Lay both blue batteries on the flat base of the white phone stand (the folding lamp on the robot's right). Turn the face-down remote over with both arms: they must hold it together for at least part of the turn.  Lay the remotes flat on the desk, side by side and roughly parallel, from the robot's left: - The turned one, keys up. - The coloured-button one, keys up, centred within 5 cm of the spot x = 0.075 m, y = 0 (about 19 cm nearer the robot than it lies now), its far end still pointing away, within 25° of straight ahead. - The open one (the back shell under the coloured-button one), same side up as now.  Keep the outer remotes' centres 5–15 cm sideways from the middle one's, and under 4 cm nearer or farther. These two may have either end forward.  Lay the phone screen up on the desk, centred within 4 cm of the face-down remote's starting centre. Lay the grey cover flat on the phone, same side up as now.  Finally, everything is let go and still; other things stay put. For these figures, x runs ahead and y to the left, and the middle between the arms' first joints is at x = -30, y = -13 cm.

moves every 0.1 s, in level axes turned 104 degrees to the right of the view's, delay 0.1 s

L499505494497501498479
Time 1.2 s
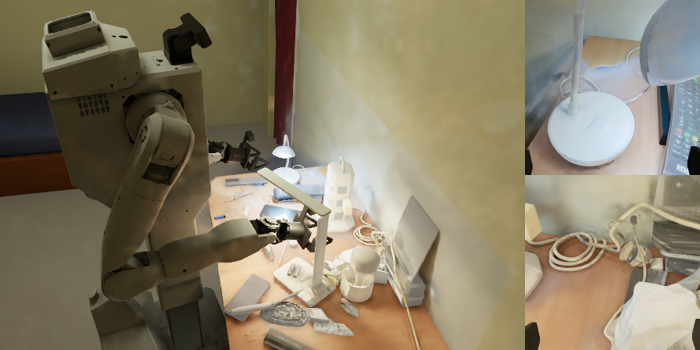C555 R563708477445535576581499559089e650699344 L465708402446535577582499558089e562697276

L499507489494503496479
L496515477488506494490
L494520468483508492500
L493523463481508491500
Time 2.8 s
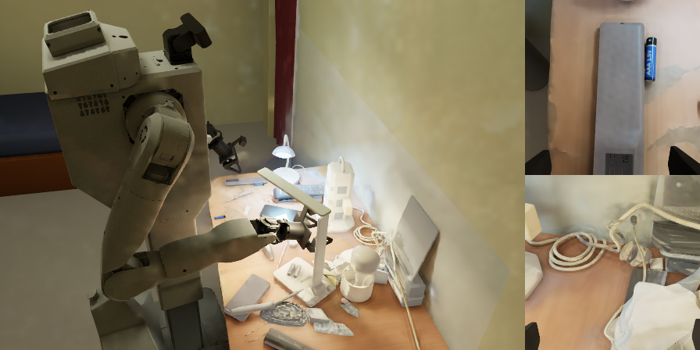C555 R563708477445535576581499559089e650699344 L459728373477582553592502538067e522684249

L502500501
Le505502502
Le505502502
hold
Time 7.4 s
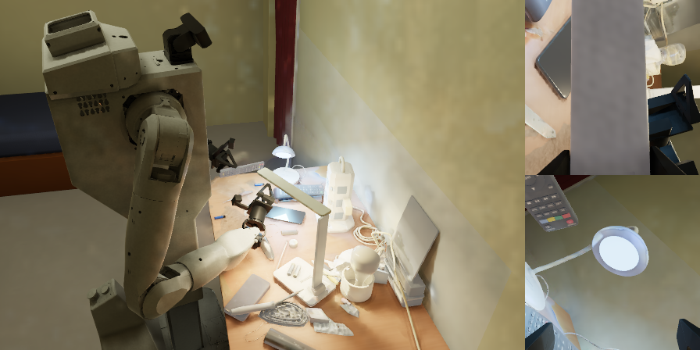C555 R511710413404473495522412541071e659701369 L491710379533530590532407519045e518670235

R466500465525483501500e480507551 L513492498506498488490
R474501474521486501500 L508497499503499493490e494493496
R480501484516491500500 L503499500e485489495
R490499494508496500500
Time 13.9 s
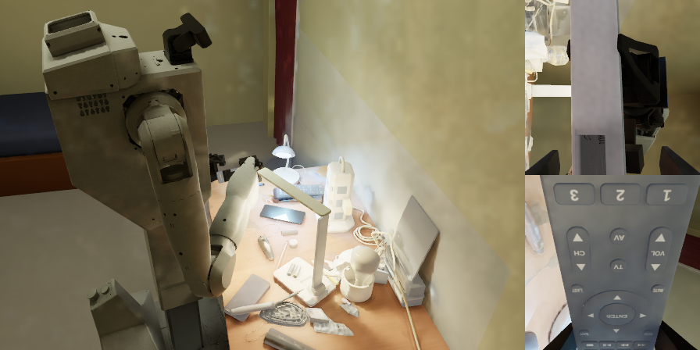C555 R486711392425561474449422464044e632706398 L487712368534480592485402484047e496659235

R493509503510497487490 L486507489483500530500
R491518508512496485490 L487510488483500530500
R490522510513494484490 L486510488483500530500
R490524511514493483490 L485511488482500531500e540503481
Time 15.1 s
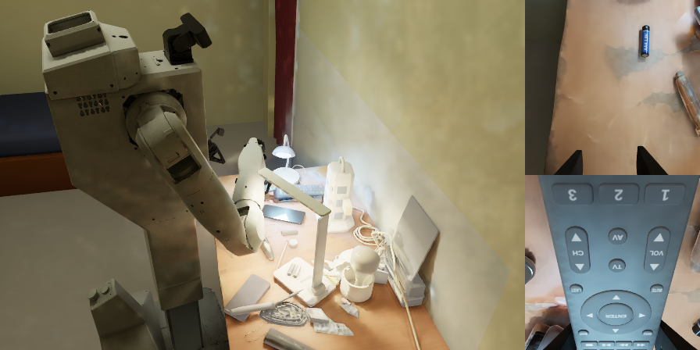C555 R480738404485598510432497427044e595698413 L459723356483572567588480544031e511653225

R498501503 L493501499492500515500e522521507
R498497509 L497499501497499507500e519517505
R500500505e499497507 L502500502
R501501502e499497506 L502499501
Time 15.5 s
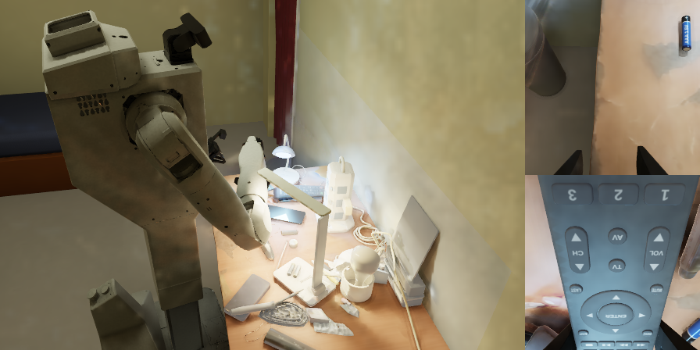C555 R478738403487599511434500425044e592695418 L456724355469574560590501544031e515657226

hold
hold
hold
hold
hold
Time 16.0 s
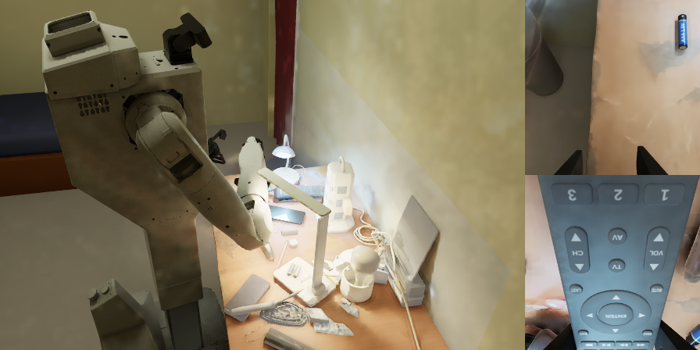C555 R479739403487599512434501425044e592695419 L457724355470574560590501544031e515657227

hold
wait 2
R496502498
R492504496
R490508495
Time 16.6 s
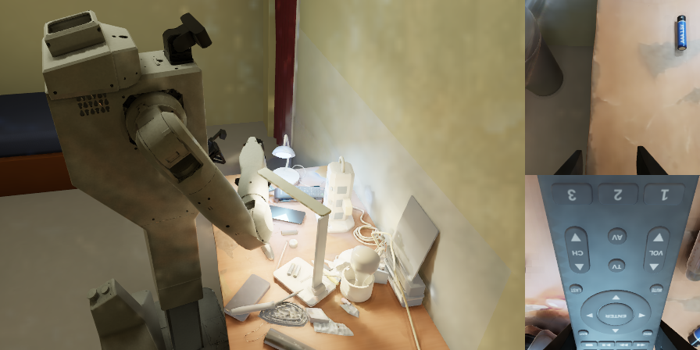C555 R478740404488599512433501426044e591694419 L457724356470574560590501544031e515657227

R489507491e488493506
R490506492e488492509
R493501500
R495501503
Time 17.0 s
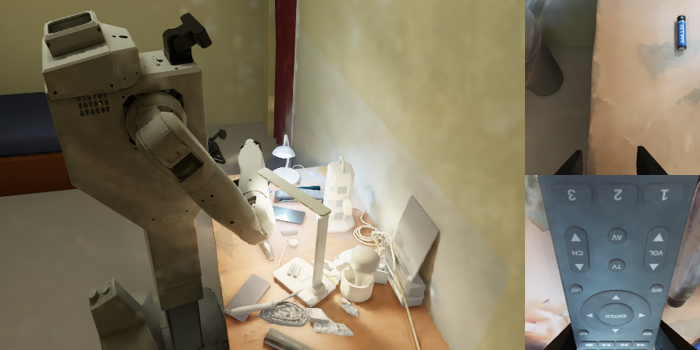C555 R476744400488599511434500425044e588693420 L457724356470574560590501544031e515657227

R497504500
R498507498
R498506498e497496506
R499506497e497495507
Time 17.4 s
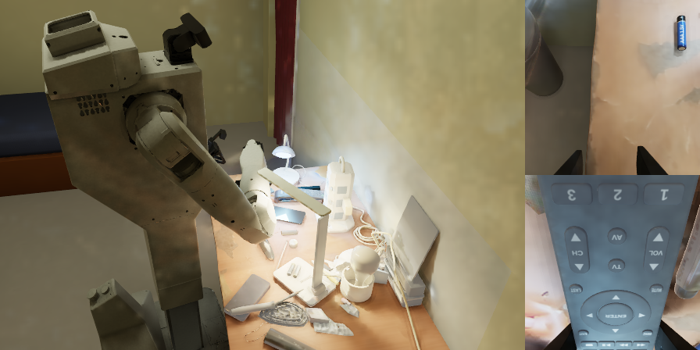C555 R475745402488599512433501426044e587692421 L457724356470574560590500544031e515657227

R499505499
R500503501
hold
hold
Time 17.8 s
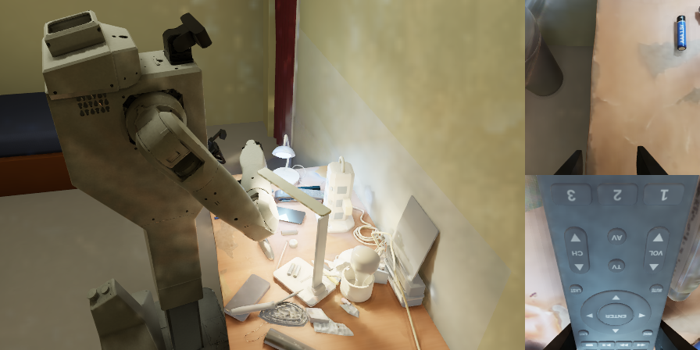C555 R473745401487598512433500425045e586691423 L457724356470574560590500544031e515657227

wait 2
R500501500500500500514 L500501501
R500501500500500500510
R501494500500500500507 L499501503e512512505
R501485499 L499502503e515515507
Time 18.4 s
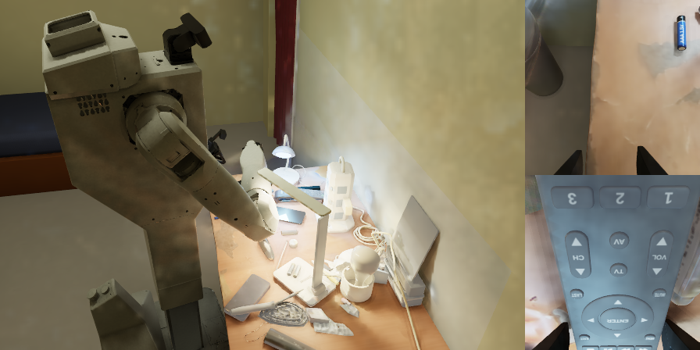C555 R474746402487598512433500426053e587691423 L457724356470574560590501543031e516658227

R513477501498504503500 L497502505
R525473504496508506500e531501520 L498502505
R545483510492515508500e555506523 L497503504
R557493516490520508500 L498503505e506510506
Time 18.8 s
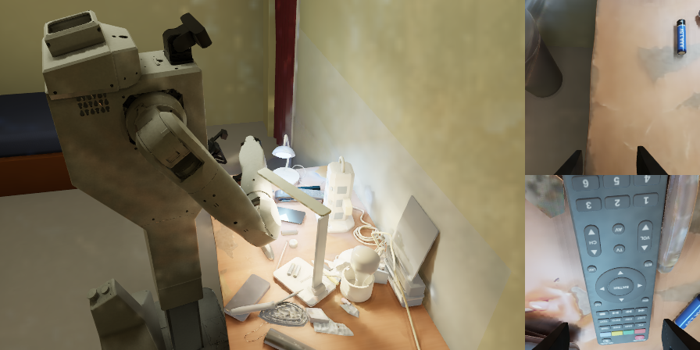C555 R479736401482598509428492431053e594692426 L456724357470574561590500544031e519662229

R556499517485525501500e562510505 L498503505e507512507
R552501514481527494500e548508500 L498503506
R539501513480527488500 L502506511
R529500509479526485500 L502507515501500501500
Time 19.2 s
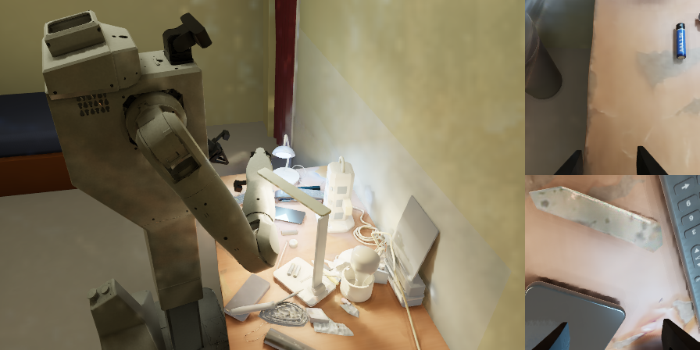C555 R500737408485599493408484465053e614695429 L456725359470574561590500544031e520665231

R523497508478526485500e508497506 L503507522502501501500
R525500510478526484500e511494513 L503508523
R526499517481527486500 L503508525501501501500
R526499524483529488500 L502506526
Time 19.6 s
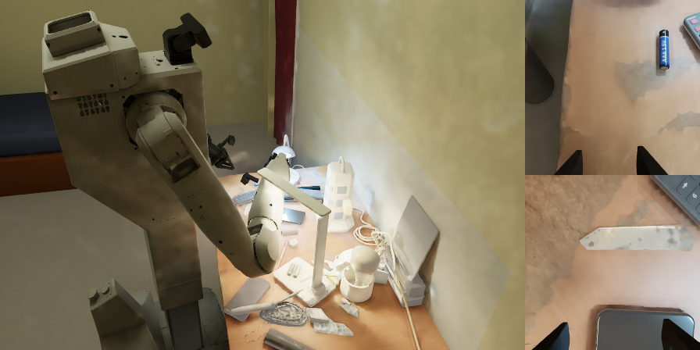C555 R509735410498593464400500506053e619695429 L459729367471573562591500542031e518670236

R527500521486531496500e544496506 L502507525501501501500
R529504517490532502500e558495502 L503508525501502501500
R531500527494536506500e569498489 L503508525
R529499529496532506500 L503508525501501501500
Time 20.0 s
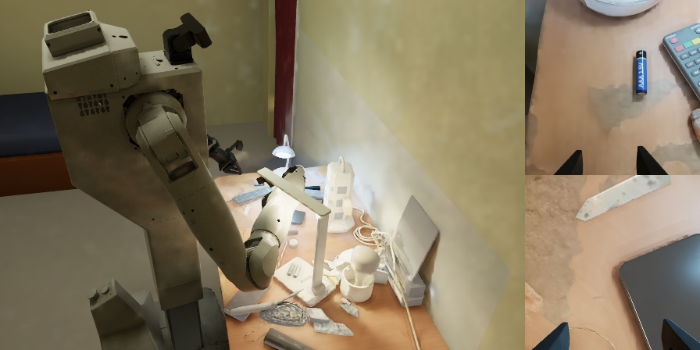C555 R517734420480586453412506548053e633694429 L461732376472572563592500540031e515676242

R523502517497523505500e545503476 L500503517e487505509
R518500506496521506500e538505470 L500504516e486503509
R516500505497518505500 L499503509
R519499513497524506500 L500505514501501501500
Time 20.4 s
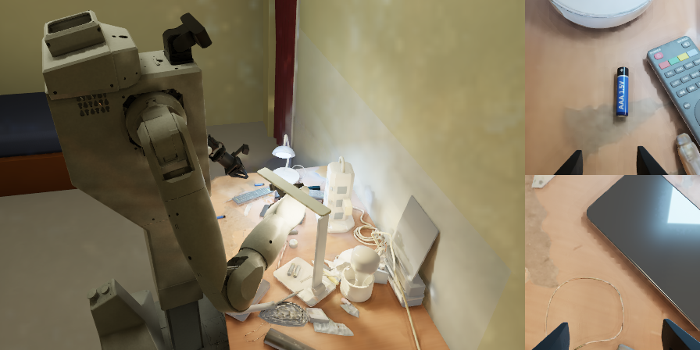C555 R524733430457582461435501576053e651695420 L463735383473572564592500539031e512680247

R523498520496532508500 L502505515
R527496527496539511500e533509424 L502505514500501501500
R541496523496542511500e538506407 L500501508e491501505
R552494519496545512500e538502389 L498500503e490497500
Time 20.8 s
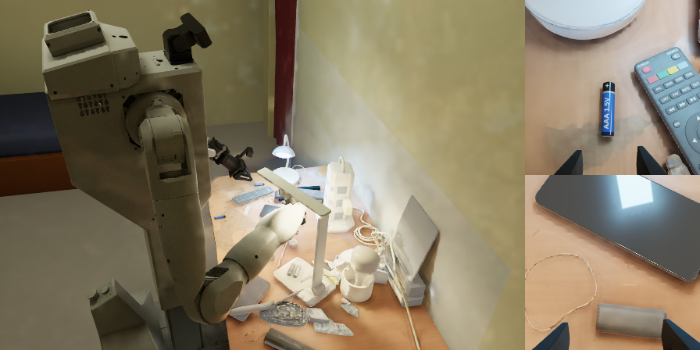C555 R530732439441577477461498592053e661697406 L464736388473572565592500538031e510682250

R576490513497545512500e549490374
R599487512498547511500e557476361 L497500500
R620484509499548511500e562461347
R640482505500551511500e563446332
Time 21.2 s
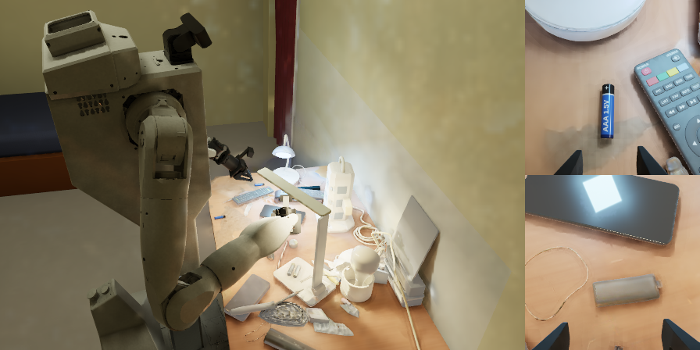C555 R538731441430571490484498599053e668698388 L464736388473572564593500538031e508681250

R658479503501554511500e559431318 Le492496499
R675476502502557511500e550417306 Le490495498
R691473501502560511500e538406297
R706471499503563510500e522396290
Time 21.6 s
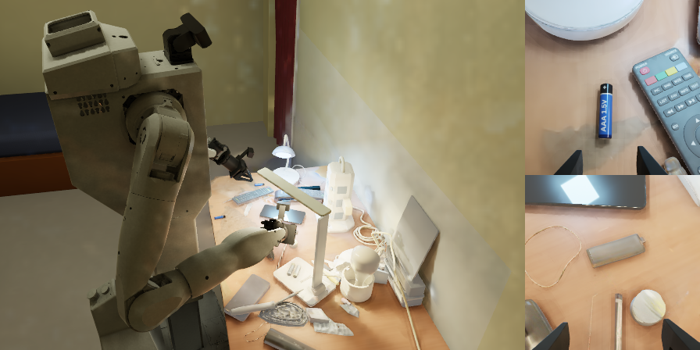C555 R551729441425566503503500600053e674694368 L464736388473572564593500538031e506680250

R704472498503561509500e509397299
R701473497503559508500e498398312
R683476496503553506500e496405336
R664479495503547503500e496413360 Le494496499
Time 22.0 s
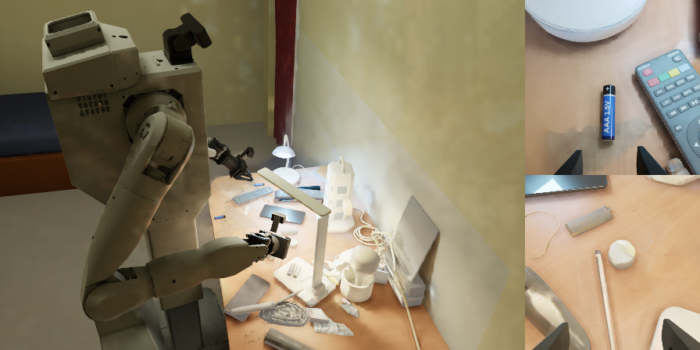C555 R568725442422560519524501597053e676688345 L464736388473572564593501538031e506680250

R643482494502540502500e497423385 Le494496499
R620484493502532500500e497434408
R595487492502525499500e496446430
R567490491501517499500e496460450
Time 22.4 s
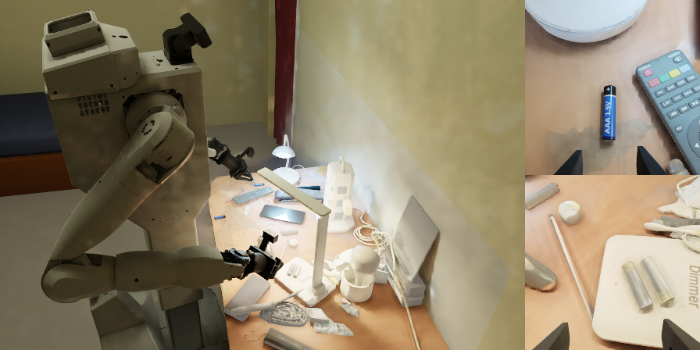C555 R594723442428558539548502588053e676676323 L464736388473572564592501538031e505679249

R538493492501509499500e497476471
R509497495
R494496499
R495494503
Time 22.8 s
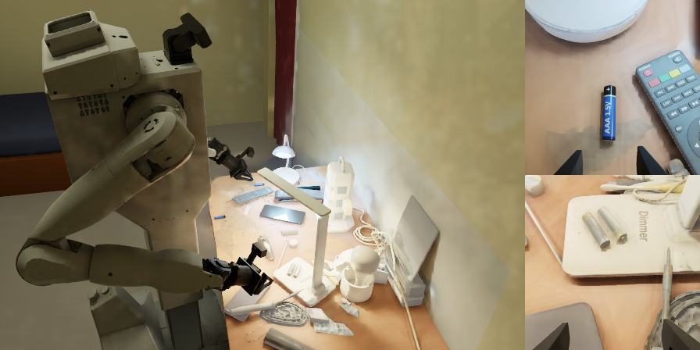C555 R608722439435559547559501581053e675666311 L464736388473572564592501538031e505679249

R497496501
R497496501
R498497501
R499498501
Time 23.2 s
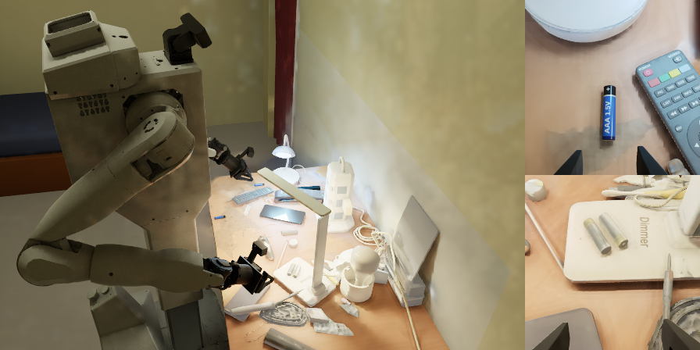C555 R608721440434558547559501581053e675667312 L464736388473572564592501538031e505679250

hold
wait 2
L498503505500500500495
L496507509500501500495
L492510515
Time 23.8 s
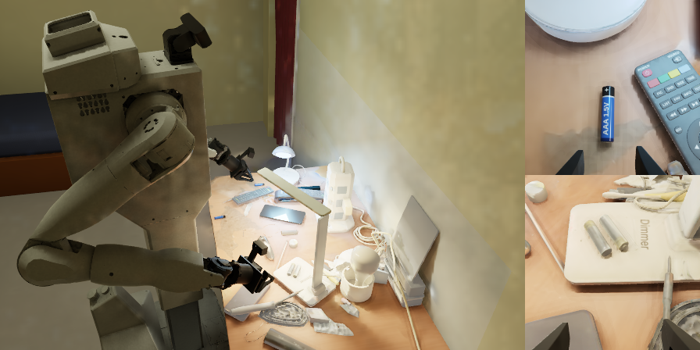C555 R607721440434558547559500581053e675667312 L464737389473572564593501538028e504680251

L490510517
L491509516501501500500
L495505512e492503510
L496505508
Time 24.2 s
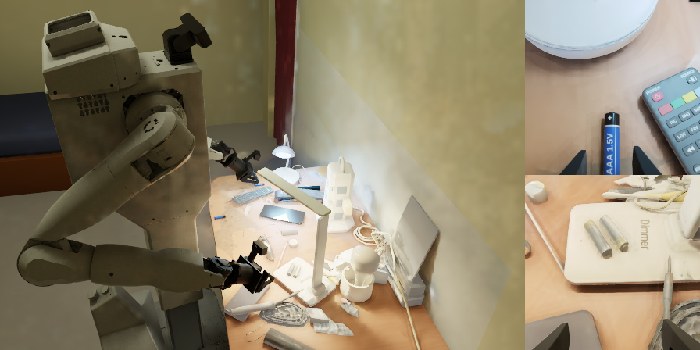C555 R607721440434558547558500581053e675667312 L461741394474572565593500537026e501683256

L497506507
L496506506
L497505505
L498505505
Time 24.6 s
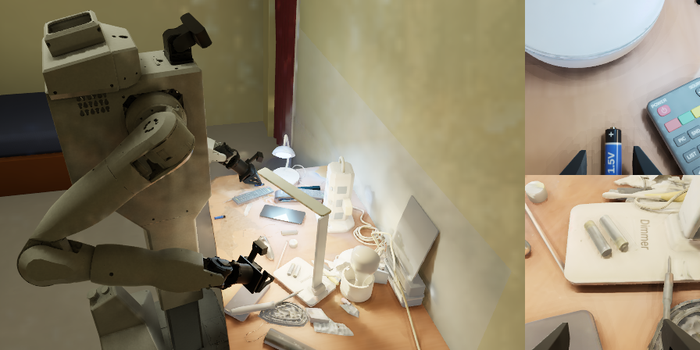C555 R607721440434558547558500581053e675667312 L459744397474572565593501537026e499684258

L499506505
L500506506
L500503504
L500501502500500500474e496499501
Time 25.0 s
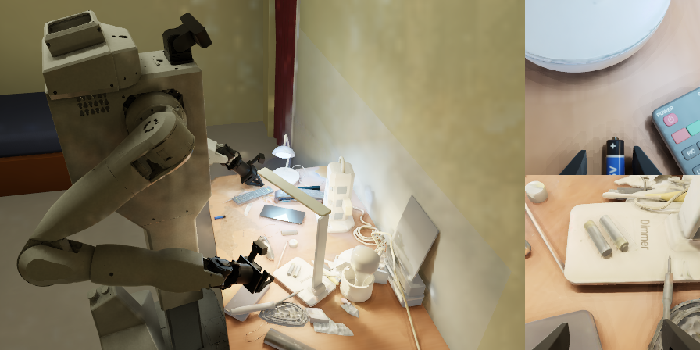C555 R607721440434558547558500581053e675667312 L458745398474571565593501537026e499685260

L501501501500500500474e497499500
L502501500500501499489
L500501499500501500492
L500501499500500500492
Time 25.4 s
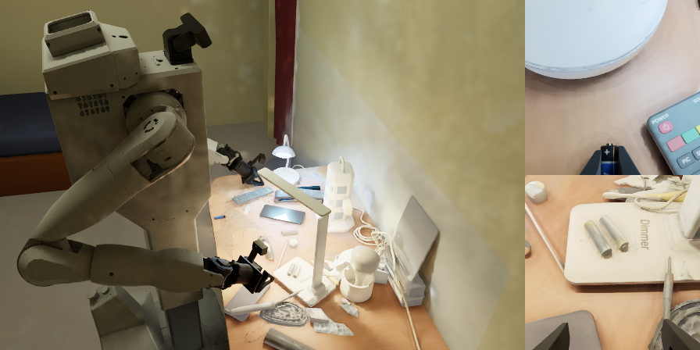C555 R607721440434558547558500581053e675667312 L459745399474571566593500536010e498685261

L500501499500500500492
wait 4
L500493500
L501485500
L514474495500504500492
L525465492500507500492
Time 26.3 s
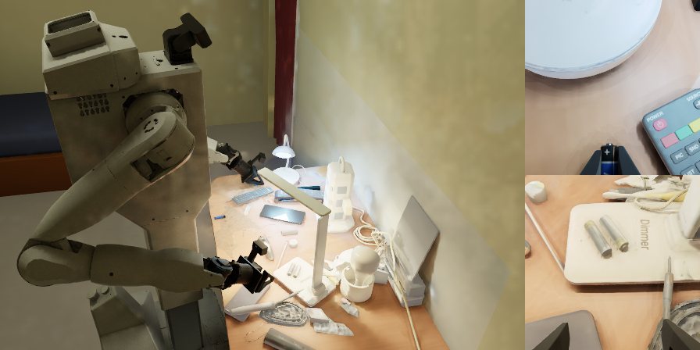C555 R607721440434558547558500581053e675667312 L460743399475571566594500535010e498684259

L544470488500512500492
L556477488500516500492
L560485505499521500492
L560490523499523500492
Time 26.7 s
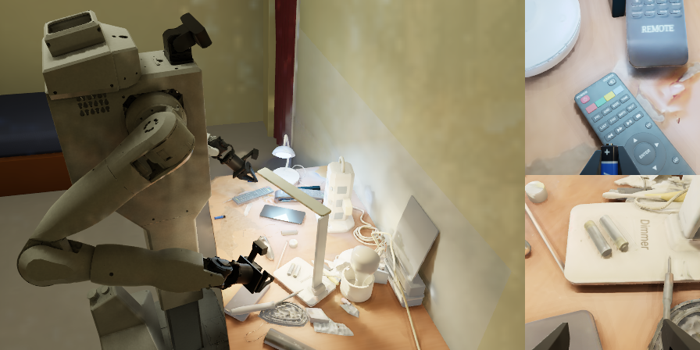C555 R607721440434558547558500581053e675667312 L477732395487572569598501518009e494677253

L552486543502524501492
L547483553503525501492e467514550
L554484559502528501492e466517562
L564486564502532501492e465520575
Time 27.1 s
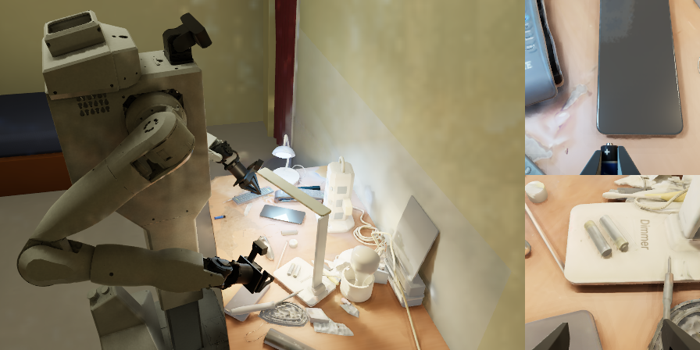C555 R607721440434558547558500581053e675667312 L496730406507571570600499491009e486678261

L577488570501536501492e468523589
L586486578501539501492e469524605
L596485584502538501492e478528615
L605486588501538501492e487530625
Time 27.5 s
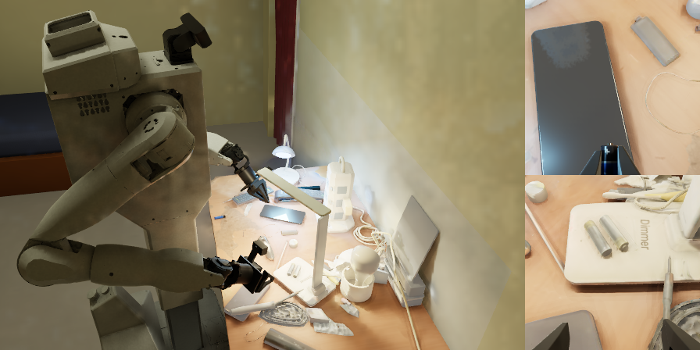C555 R607721440434558547558500581053e675667312 L509729417521571567595499470009e481683275

L614486590501536502492e497531631
L622486592501534502492e508531637
L626487592502532502492e517528639
L628489592502529502492e525525638
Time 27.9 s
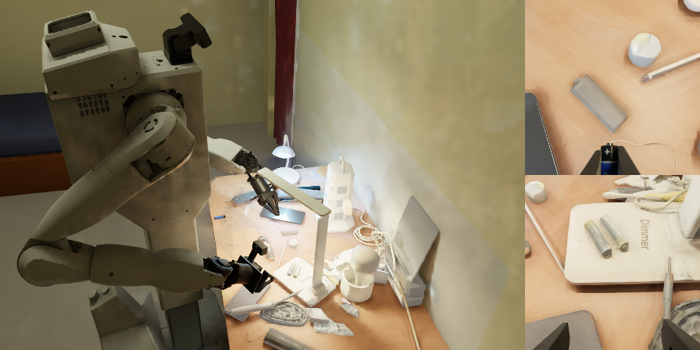C555 R607721440434558547558500581053e675667312 L527730431535571561588498452009e480689294

L623493586502525502492e532520630
L616497580502522502492e538516619
L598499567502517502492e536510600
L581501554502513502492e532506581
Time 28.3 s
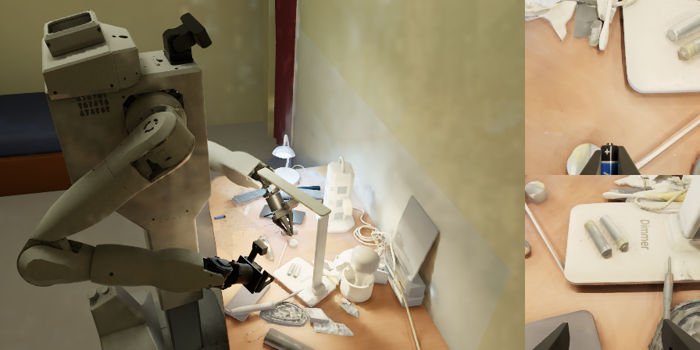C555 R607721440434558547558500581053e675667312 L551731449544571554578498438010e486695319

L558498538502509502492e524503557
L535494523502506501492e514501534
L512492510
L498497503
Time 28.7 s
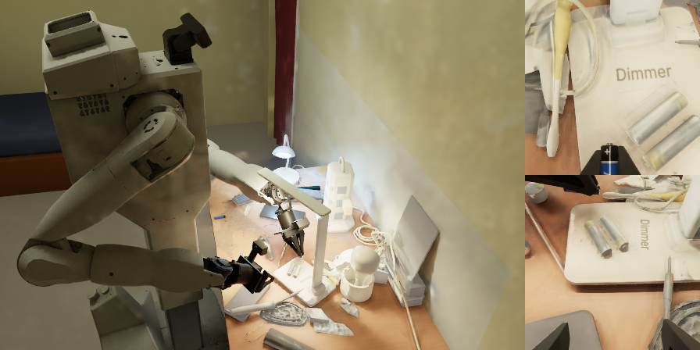C555 R607721440434558547558500581053e675667312 L570731460549571550571500429010e493696337

L496501500
hold
hold
hold
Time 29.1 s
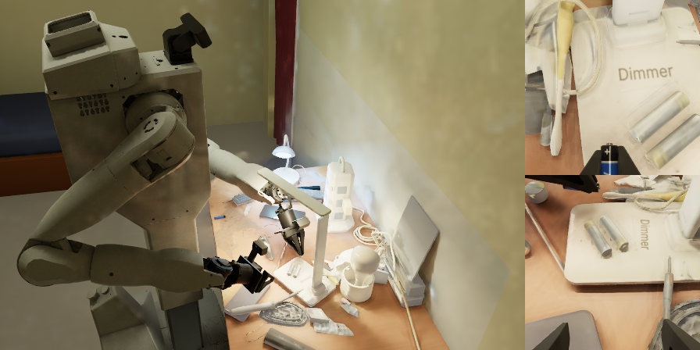C555 R607721440434558547558500581053e675667312 L569731460549571550571501430010e493696337

hold
L505500505
L509501508
L520504515
L527504518
L523501515
L520503511
